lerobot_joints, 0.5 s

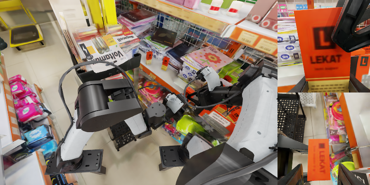R joints -45 51 52 -77 -41 -70, 183 -256 190, 60 33 -73, 50 -87 1, 41. L joints -71 123 46 83 -11 2, 197 -246 128, 50 -86 8, -86 -50 -1, 39. Camera -83 -7 546, 62 -6 -78, -5 -100 3
{"right_j1.pos": -44.9, "right_j2.pos": 51.0, "right_j3.pos": 52.2, "right_j4.pos": -76.6, "right_j5.pos": -41.1, "right_j6.pos": -69.6, "right_grip.pos": 42, "left_j1.pos": -71.2, "left_j2.pos": 123.5, "left_j3.pos": 45.7, "left_j4.pos": 82.7, "left_j5.pos": -11.4, "left_j6.pos": 1.5, "left_grip.pos": 39}

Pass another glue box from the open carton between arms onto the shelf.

{"right_j1.pos": -45.2, "right_j2.pos": 51.4, "right_j3.pos": 52.2, "right_j4.pos": -76.6, "right_j5.pos": -42.6, "right_j6.pos": -69.8, "right_grip.pos": 43, "left_j1.pos": -71.2, "left_j2.pos": 123.5, "left_j3.pos": 45.7, "left_j4.pos": 82.7, "left_j5.pos": -11.4, "left_j6.pos": 1.5, "left_grip.pos": 34}
